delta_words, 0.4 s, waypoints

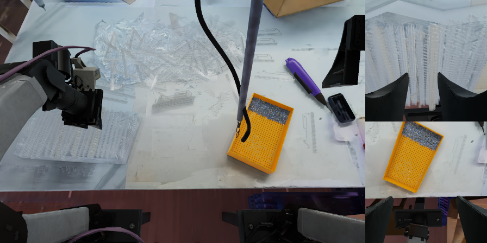R 317 303 217, 0 88 48, 100 1 -2, 87. L -264 521 222, 3 97 22, 100 -2 -6, 39. Camera 622, 0 92 40, 100 0 0

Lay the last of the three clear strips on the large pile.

R right 0 L left 8 down 10 near 4 ccw 3 tipleft 1 close 12
